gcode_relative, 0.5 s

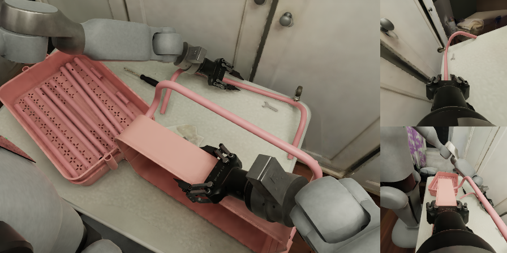R 273 -141 264, 2 80 -60, 100 1 5, 75. L 681 -71 19, 44 -68 -59, -89 -21 -42, 36. Camera 103 -266 833, 38 26 -89, 57 -82 0

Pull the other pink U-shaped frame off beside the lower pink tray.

T1 G91 G1 X0.0 Y0.0 Z0.0 A0.0 B0.0 C0.0 S34.5
T2 G91 G1 X-45.4 Y20.9 Z78.1 A0.5 B-1.3 C-1.4 S36.4
